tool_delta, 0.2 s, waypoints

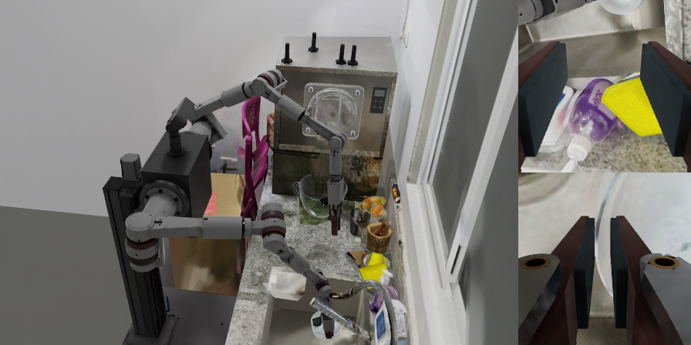R 267 1569 1193, 13 97 19, -5 -19 98, 8. L 277 1162 1335, 5 95 -31, 36 28 89, 38. Base. Head 3 41. Camera 1631, 0 56 83, 100 0 0

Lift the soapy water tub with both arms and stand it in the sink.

R500500502500500500492 L500500500500500500501
